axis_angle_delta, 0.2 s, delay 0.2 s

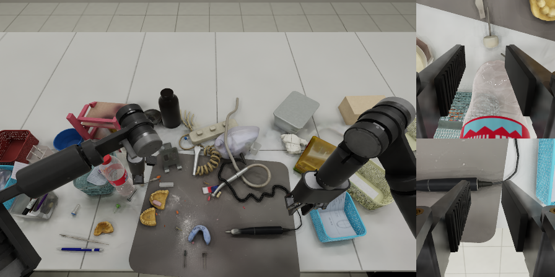R 451 -353 144, 0 -1 -100, 0 -100 1, 27. L 590 114 66, 5 19 -98, -99 -14 -8, 36. Camera 254 -114 771, 57 0 -82, 0 -100 0

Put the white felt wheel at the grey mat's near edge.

right position: 0.0 0.0 0.0; gripper: 3.0
left position: -0.3 -0.2 -0.8; rotation: -0.05 0.23 -0.97 2.1; gripper: 3.7
